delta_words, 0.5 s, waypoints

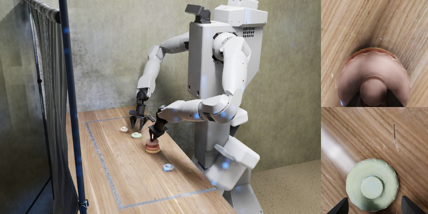R -153 858 1959, -19 90 -39, -90 0 43, 51. L -41 836 1750, -33 90 28, 66 0 75, 25. Camera 915, 0 34 94, 100 0 0

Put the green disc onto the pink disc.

R up 1 tipaway 0 open 1 L left 1 down 10 near 1 ccw 1 close 25
